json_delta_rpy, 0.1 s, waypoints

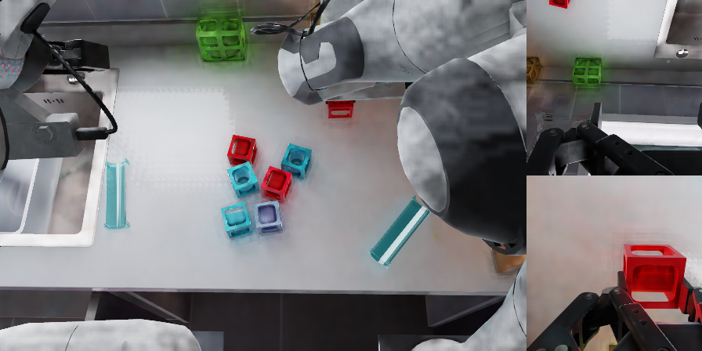R 500 -76 69, 1 -1 -100, -3 100 -1, 45. L 350 288 402, 49 0 -87, -3 100 -2, 88. Camera -2 2 912, 37 7 -92, 2 -100 -7

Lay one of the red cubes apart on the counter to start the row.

{"right": {"position": {"x": 4.2, "y": 0.5, "z": -21.9}, "rotation": {"roll": 0.8, "pitch": 0.5, "yaw": -1.4}, "grip": 0.05}}
